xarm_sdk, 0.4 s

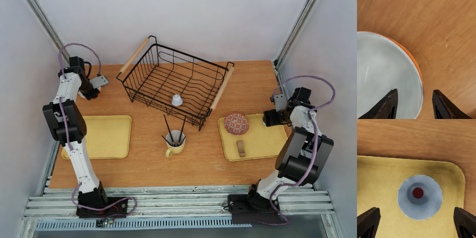R 350 -435 83, 42 6 -90, 15 -99 1, 73. L 522 413 69, 30 5 -95, -73 -62 -27, 36. Camera -130 -22 951, 49 1 -87, -2 -100 -2
right.set_servo_cartesian([350.0, -435.3, 83.0, 179.5, -25.3, 8.7])
right.set_gripper_position(673)
left.set_servo_cartesian([521.6, 412.6, 68.5, -164.1, -8.7, -52.1])
left.set_gripper_position(332)

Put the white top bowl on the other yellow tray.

right.set_servo_cartesian([359.9, -410.8, 134.7, 177.8, -28.9, 15.9])
right.set_gripper_position(684)
left.set_servo_cartesian([523.7, 413.1, 50.4, -164.7, -7.4, -51.7])
left.set_gripper_position(327)
